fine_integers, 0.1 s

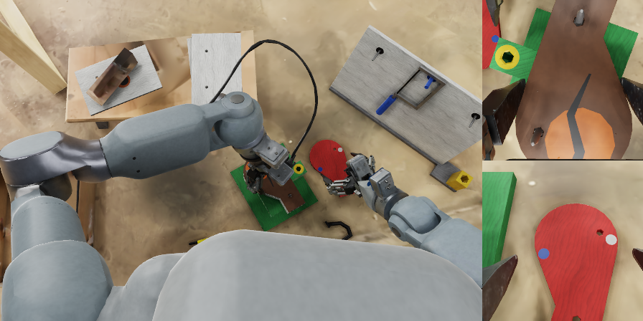R 349 -192 49, 51 43 -75, 65 -76 1, 101. L 271 -24 144, -22 -33 -92, -83 55 0, 83. Camera 103 41 1190, 20 2 -98, 11 -99 0
34862,-19166,4891,-25631,-9579,-9741,10079,27130,-2422,14449,13137,-24428,2682,8326

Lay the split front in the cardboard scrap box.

34849,-19170,4877,-25630,-9581,-9739,10140,27113,-2413,15060,13137,-24428,2682,4296
